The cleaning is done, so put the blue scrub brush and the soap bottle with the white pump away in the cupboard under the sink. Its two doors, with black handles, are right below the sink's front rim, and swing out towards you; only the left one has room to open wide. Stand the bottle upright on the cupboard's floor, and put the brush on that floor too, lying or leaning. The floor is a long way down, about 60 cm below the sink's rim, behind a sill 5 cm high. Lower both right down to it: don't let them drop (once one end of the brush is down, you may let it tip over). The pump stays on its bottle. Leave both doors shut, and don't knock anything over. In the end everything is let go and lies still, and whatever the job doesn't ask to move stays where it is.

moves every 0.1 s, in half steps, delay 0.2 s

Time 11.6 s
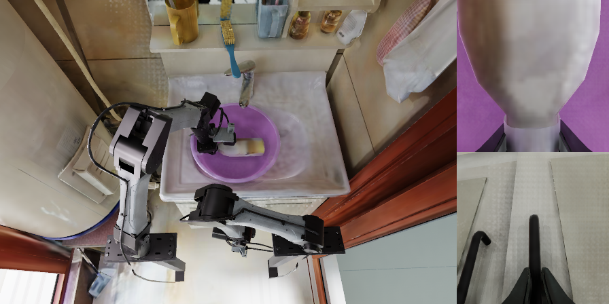C563 R513785308508588547401502513009 L484726364517598503505502400031

R471498411498532504492 L501440512528506528490
R474498428496528506492 L499444516524506524490
R468498425493528507492 L501440518524506524490
R460498419491530507492 L500434520526508526490
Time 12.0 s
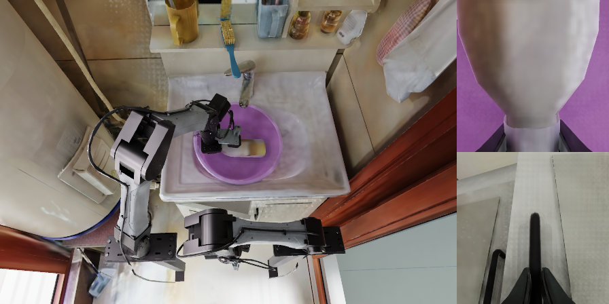C563 R511785298515586548404503526009 L485723364506599510503510401031

R462498423491528507492 L502434520526508524490
R456498420491530507492 L504430522528510524490
R452498418492530505492 L506424525528510526490
R452498424492526505492 L504426524528510524490
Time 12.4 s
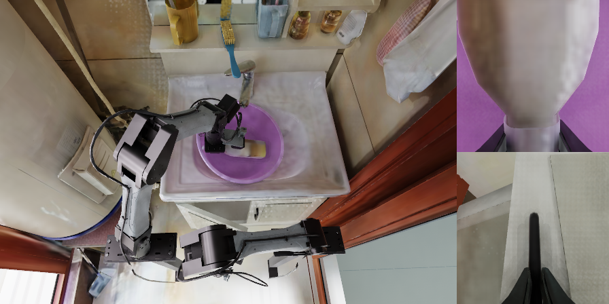C563 R506785287522586545409501542009 L487718364494598517497517402031

R446500425492526505492 L506422525528510524490
R436500423492526505492 L506418525528510526490
R438500429492522505492 L506420527528510522490
R431500430492522505492 L508418529530510523490
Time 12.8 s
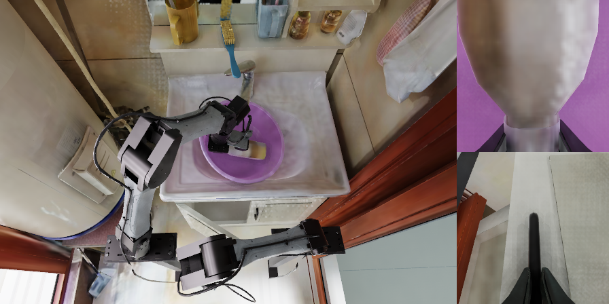C563 R499785278530586541419501558009 L488713363482595524488522403031

R423500430492522505492 L508416529530512525490
R427500436491518507492 L506418529528510522490
R421502439491518507492 L512416531530512521490
R413502441491520507492 L512412531530512523490
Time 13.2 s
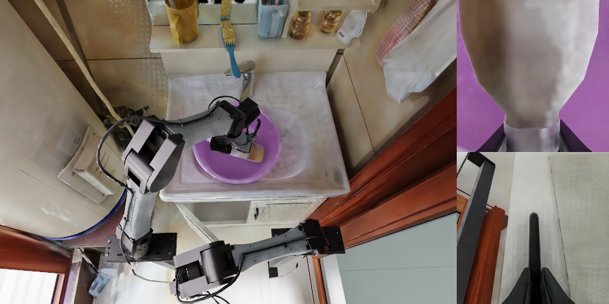C563 R492785270536586536428501570009 L488708362473591530480525405031

R416502445491516507492 L510416529528510520490
R412502453491516509492 L512414531530512521490
R405502454491518509492 L512410529530512523490
R411504459491516509492 L510412527530510521490
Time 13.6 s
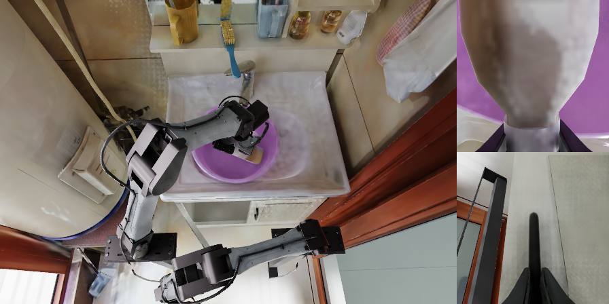C563 R481785262542586529441501581009 L490701362464585538469527409031

R436504471491508511492 L510406525532514523490
R463504483493500509492 L508400523532516527490
R477502488493496507492 L507390519534520531490
R477502490495496508492 L507388519533520533490
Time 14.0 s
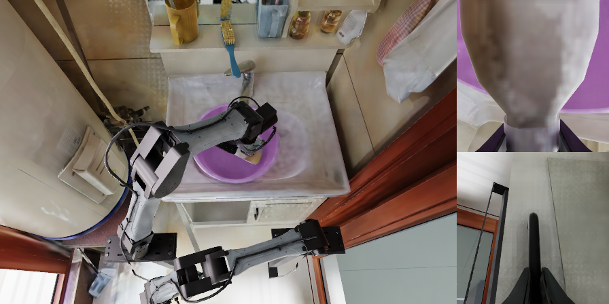C563 R473785259543587526448500585009 L491694361457578545458527413031

R479502490496496506492 L505384516533522533490
R477502490495496508492 L503382516533522533490
R481502490496496506492 L499382512533524533490
R489502493496496504492 L499378508533526533490
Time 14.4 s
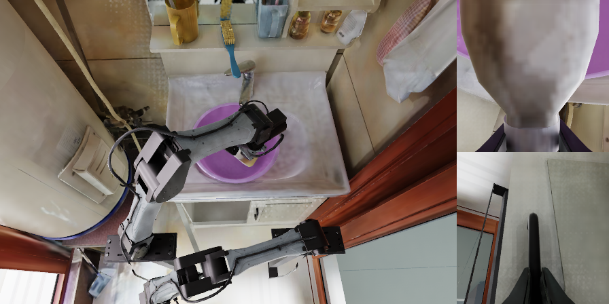C563 R472785258542587525448500585009 L493686359451568555443522421031

R488502495 L496372504533526533490
R494502496 L490364499531528533490
R496502498 L486356497532528531490
L481352492532528529490
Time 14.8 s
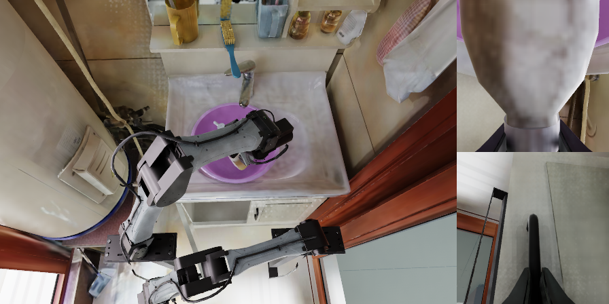C563 R470785258541588525447500585009 L493680357448558563429512430031

L475360488530528530490
L473376488528526530490
L473390492526522528490
L476406500524514520490
